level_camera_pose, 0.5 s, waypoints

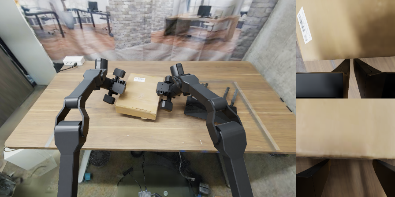R 68 577 547, -44 80 41, 20 -36 91, 63. L -160 556 592, 39 77 51, -37 63 -68, 5. Camera 639, -1 73 68, 100 2 0
R517644387456580541520464591063 L460639398539577551463563432005

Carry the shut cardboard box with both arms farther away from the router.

R515643387453578541519463591063 L462639398541576551462564433005
